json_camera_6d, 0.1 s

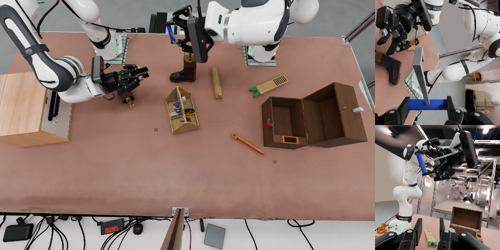R -173 -214 670, 96 -26 -7, 21 88 -43, 30. L -57 -324 578, -84 -23 49, -24 -66 -71, 58. Camera 936, 0 -32 -95
{"right": {"position": [-0.173, -0.214, 0.670], "rotation": [-0.169, -0.399, -0.901, 0.208, 0.880, -0.428], "gripper": 0.030}, "left": {"position": [-0.057, -0.324, 0.578], "rotation": [-0.489, 0.717, -0.497, -0.241, -0.658, -0.713], "gripper": 0.058}}

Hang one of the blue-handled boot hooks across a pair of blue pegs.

{"right": {"position": [-0.171, -0.214, 0.669], "rotation": [-0.167, -0.406, -0.898, 0.211, 0.875, -0.435], "gripper": 0.030}, "left": {"position": [-0.064, -0.325, 0.563], "rotation": [-0.315, 0.880, -0.355, -0.266, -0.441, -0.857], "gripper": 0.017}}
